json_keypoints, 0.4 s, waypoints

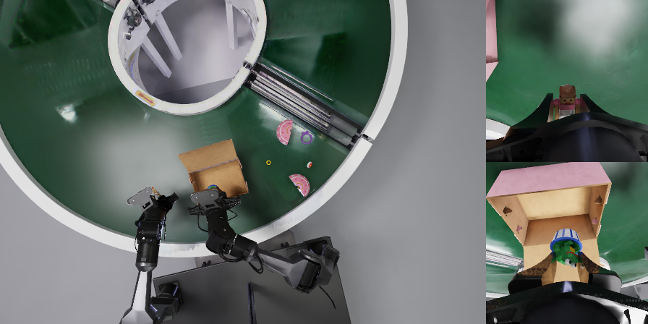R 349 21 191, 52 4 -85, 4 100 7, 28. L 362 212 135, 36 15 -92, -35 94 2, 28. Camera 380 -85 1189, 4 -2 -100, -26 -97 1
{"right": {"points": [286.1, 16.2, 293.7, 347.8, -3.1, 189.7, 349.9, 45.1, 193.2]}, "left": {"points": [318.5, 193.7, 245.6, 353.6, 234.4, 135.6, 370.3, 189.2, 134.8]}}

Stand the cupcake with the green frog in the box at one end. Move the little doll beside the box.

{"right": {"points": [313.8, -4.3, 266.0, 369.8, -33.9, 161.5, 378.1, 11.4, 163.3]}, "left": {"points": [271.7, 169.4, 232.4, 298.2, 215.8, 122.8, 319.9, 178.3, 120.8]}}
